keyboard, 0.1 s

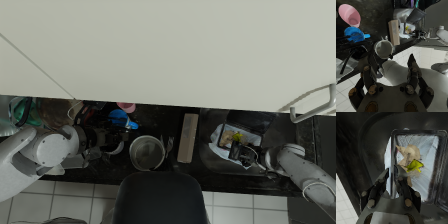R 284 1088 104, -51 84 17, 31 0 95, 12. L -141 785 139, 59 76 26, 80 -53 -27, 81. Camera 1112, 0 97 25, 100 0 0

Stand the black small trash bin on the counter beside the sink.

R> r9 s1 x12
